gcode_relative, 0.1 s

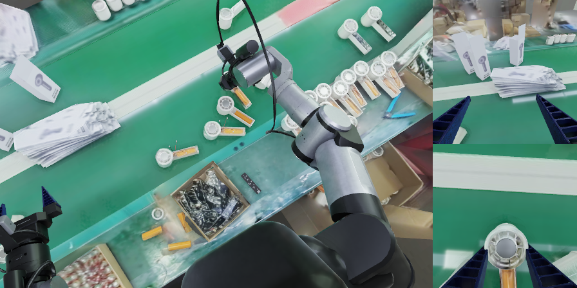R 585 -330 59, 47 4 -88, 9 -100 0, 52. L 495 379 240, 96 -6 -28, -8 -99 -6, 103. Camera 173 -26 1023, 23 -14 -96, -52 -86 0

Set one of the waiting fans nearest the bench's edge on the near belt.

T1 G91 G1 X0.2 Y0.3 Z-2.0 A0.0 B0.0 C0.0 S17.8
